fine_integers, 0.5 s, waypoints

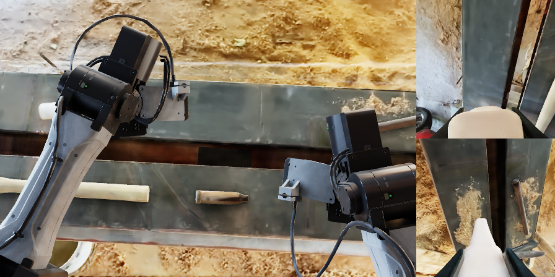R 256 -221 276, 28 -13 -95, 96 -6 29, 31. L 382 138 247, 35 7 -93, -93 -11 -36, 35. Camera 57 -16 1065, 32 2 -95, 6 -100 0
25623,-22118,27636,20847,19344,1710,3059,38150,13795,24697,-21243,18772,-3245,3500

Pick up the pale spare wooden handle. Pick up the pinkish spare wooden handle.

28973,-23959,17627,20617,17558,-2872,1938,44936,19677,12563,-20691,17330,1406,2438
